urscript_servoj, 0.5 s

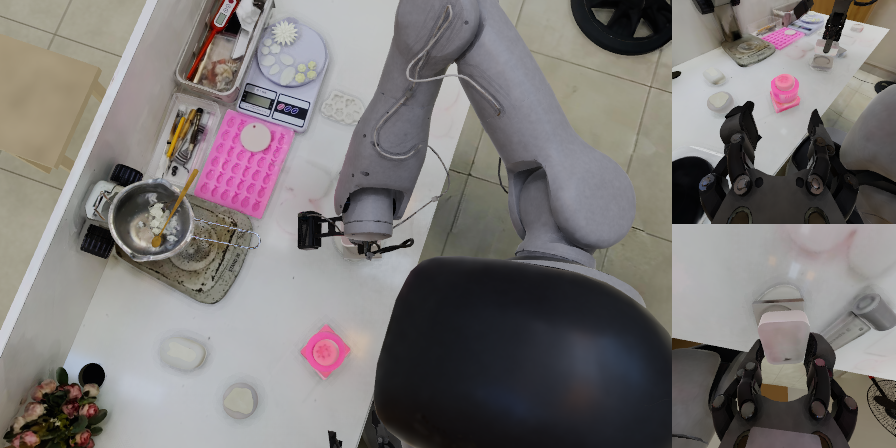R joints -150 54 119 -127 47 41 18, 245 -196 69, 0 0 -100, 34 -94 0, 59. L joints 152 -37 -82 -126 81 -1 28, 148 146 133, 65 -71 -27, -74 -67 0, 68. Camera 228 9 1235, 6 -17 -98, -94 -33 0
servoj([-2.6110, 0.9349, 2.0798, -2.2167, 0.8127, 0.7140, 0.3106]) # right
rq_move(130) # right
servoj([2.6556, -0.6378, -1.4237, -2.1964, 1.4204, -0.0126, 0.4956]) # left
rq_move(112) # left

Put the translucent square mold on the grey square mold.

servoj([-2.6815, 0.9591, 2.0897, -2.1841, 0.8102, 0.7115, 0.2775]) # right
rq_move(157) # right
rq_move(110) # left
